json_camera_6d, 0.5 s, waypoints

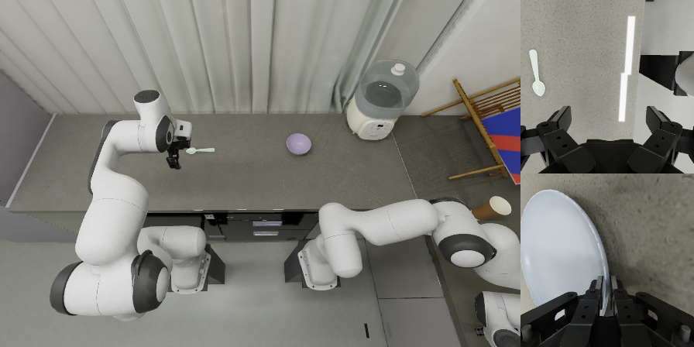R 929 622 944, 58 36 73, -81 31 49, 8. L -325 -64 958, -2 47 88, 4 88 -47, 85. Camera 1137, 2 -47 -88
{"right": {"position": [0.929, 0.622, 0.944], "rotation": [0.051, 0.876, -0.479, -0.813, 0.314, 0.490], "gripper": 0.008}, "left": {"position": [-0.325, -0.064, 0.958], "rotation": [0.999, -0.025, 0.032, 0.037, 0.881, -0.472], "gripper": 0.085}}

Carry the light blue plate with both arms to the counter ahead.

{"right": {"position": [0.929, 0.589, 0.886], "rotation": [0.042, 0.879, -0.475, -0.810, 0.308, 0.499], "gripper": 0.000}, "left": {"position": [-0.325, -0.064, 0.958], "rotation": [0.999, -0.025, 0.032, 0.037, 0.881, -0.472], "gripper": 0.085}}
